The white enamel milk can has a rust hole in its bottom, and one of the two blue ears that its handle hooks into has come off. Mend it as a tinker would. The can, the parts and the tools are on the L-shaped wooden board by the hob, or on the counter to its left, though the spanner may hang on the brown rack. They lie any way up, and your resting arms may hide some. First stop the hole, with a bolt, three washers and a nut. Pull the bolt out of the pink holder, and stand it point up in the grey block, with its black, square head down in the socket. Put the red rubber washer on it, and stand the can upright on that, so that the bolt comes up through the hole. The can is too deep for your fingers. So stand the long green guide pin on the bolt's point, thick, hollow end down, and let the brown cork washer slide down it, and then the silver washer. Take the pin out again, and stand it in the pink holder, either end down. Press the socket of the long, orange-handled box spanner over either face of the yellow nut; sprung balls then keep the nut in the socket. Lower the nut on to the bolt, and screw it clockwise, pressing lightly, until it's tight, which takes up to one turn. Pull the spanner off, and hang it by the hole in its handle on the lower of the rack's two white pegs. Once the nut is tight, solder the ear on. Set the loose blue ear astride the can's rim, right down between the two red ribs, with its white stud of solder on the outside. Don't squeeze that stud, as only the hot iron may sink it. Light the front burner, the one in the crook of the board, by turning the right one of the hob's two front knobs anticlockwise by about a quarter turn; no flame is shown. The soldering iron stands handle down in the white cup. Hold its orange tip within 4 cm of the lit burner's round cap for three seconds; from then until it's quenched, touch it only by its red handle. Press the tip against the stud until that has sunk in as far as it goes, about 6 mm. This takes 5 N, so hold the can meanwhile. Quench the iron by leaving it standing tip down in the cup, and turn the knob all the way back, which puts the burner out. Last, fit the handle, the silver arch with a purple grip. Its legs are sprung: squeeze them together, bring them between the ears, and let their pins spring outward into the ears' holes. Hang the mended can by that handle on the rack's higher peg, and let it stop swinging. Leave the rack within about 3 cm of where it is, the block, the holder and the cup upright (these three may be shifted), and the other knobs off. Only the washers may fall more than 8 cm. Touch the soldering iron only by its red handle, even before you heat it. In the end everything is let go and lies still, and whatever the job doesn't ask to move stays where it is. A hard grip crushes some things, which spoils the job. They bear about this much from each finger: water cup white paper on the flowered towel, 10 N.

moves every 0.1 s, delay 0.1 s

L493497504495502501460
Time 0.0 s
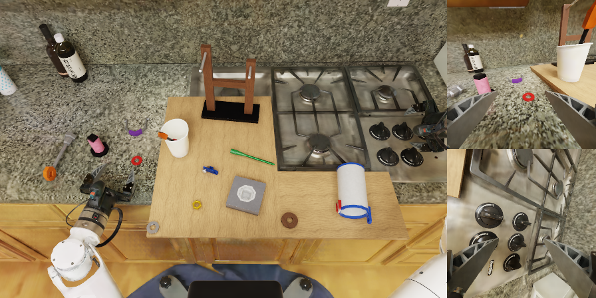C555 R637695401481582554481443580085e605635295 L415706377517514598598509481084e449717248

L486493508490504503460
L479485513487506505470
L478486514485507506490
L476484515485507506500
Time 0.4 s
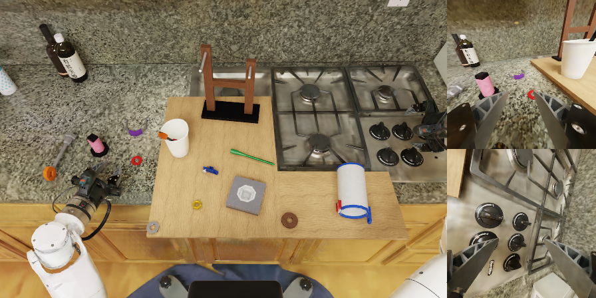C555 R637695401481582554481443580085e605635295 L408704381524533591596509472042e432713255

L476485515484507506500
L475485515484507506500
L475486514484507506500
L474487514483507506500
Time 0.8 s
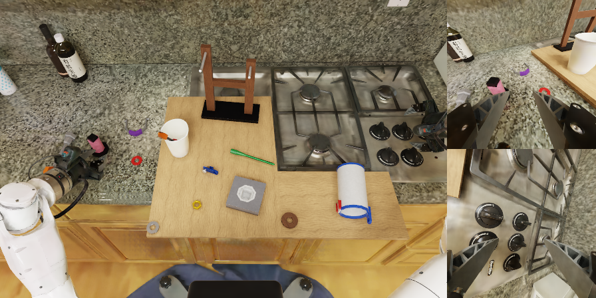C555 R637695401481582554481443580085e605635295 L399698386529555578592508460042e408698267

L474488514483506505500
L483493508490503503500e472455513
L486494507492503503500e479459510
L486497506489504503500
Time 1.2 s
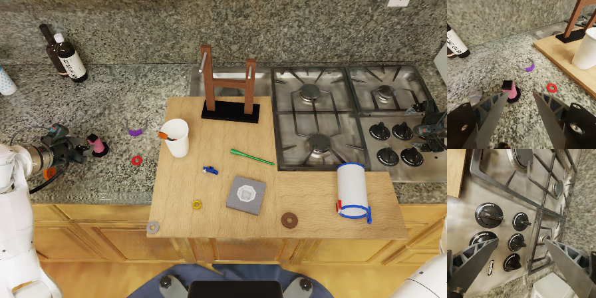C555 R637695401481582554481443580085e605635295 L392695391532569565588505453042e394678277

L484492507490503503500
L489494506494502502500
L492496505495502502500e497474511
L493497504495502501500e497474510
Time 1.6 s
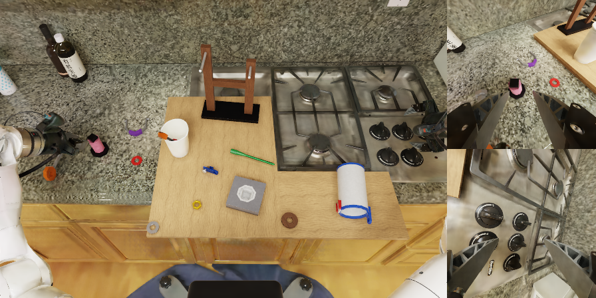C555 R637695401481582554481443580085e605635295 L388692393532576556586502448042e392666284

L491497502495501502500
L493497502495501501500
L495497504496502501500
L495497504496501501500
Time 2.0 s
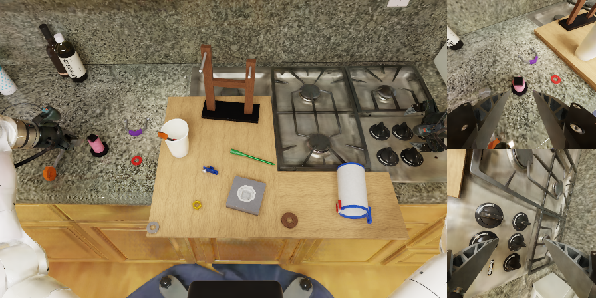C555 R637695401481582554481443580085e605635295 L384691394531581550585501447042e393658289

L497497503e502482508
L499498502e499488502
L496501499
L498501499
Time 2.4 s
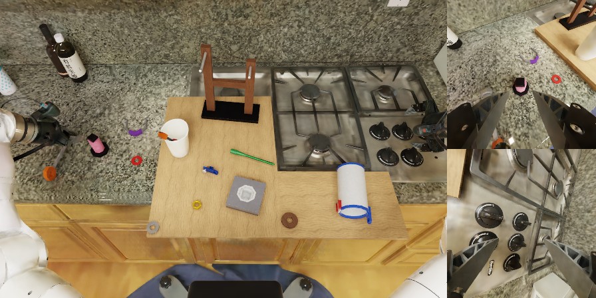C555 R637695401481582554481443580085e605635295 L384691395531582549584500446042e394654291

hold
hold
L503511507
L506520512
L507517509
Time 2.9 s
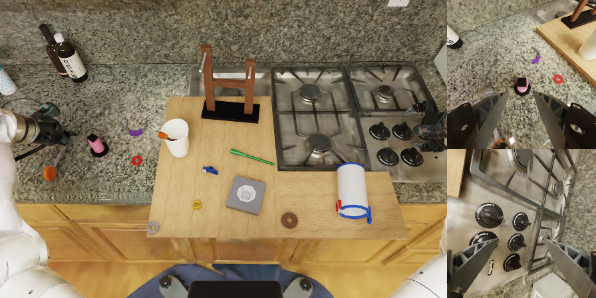C555 R637695401481582554481443580085e605635295 L385694397530582549585500447042e394654292

L505513508
L504512509500499499500
L505511506e501498502
L504509505e499497500
